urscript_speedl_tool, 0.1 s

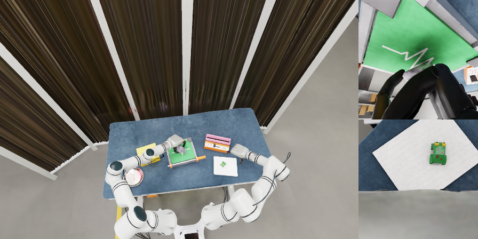R 351 1257 497, -26 91 -31, -75 1 66, 90, tips -24 77 129, -34 152 136, -30 86 77, -42 85 60, -61 80 54. L -22 1195 542, 39 86 -33, 65 0 76, 46, tips 12 89 119, 34 127 143, 31 83 84, 45 84 68, 61 80 58. Camera 1296, -2 83 55, 100 3 0

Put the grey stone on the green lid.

speedl(in_tool([0.000, 0.000, 0.000, 0.00, 0.00, 0.00]), a=5) # right
rq_move(22) # right
set_thumb([0.000, 0.000, 0.000]) # right
set_index([0.000, 0.000, 0.000]) # right
set_middle([0.000, 0.000, 0.000]) # right
set_ring([0.000, 0.000, 0.000]) # right
set_little([0.000, 0.000, 0.000]) # right
speedl(in_tool([0.007, 0.005, 0.014, 0.00, 0.00, 0.00]), a=5) # left
rq_move(181) # left
set_thumb([0.000, 0.000, 0.000]) # left
set_index([0.000, 0.000, 0.000]) # left
set_middle([0.000, 0.000, 0.000]) # left
set_ring([0.000, 0.000, 0.000]) # left
set_little([0.000, 0.000, 0.000]) # left
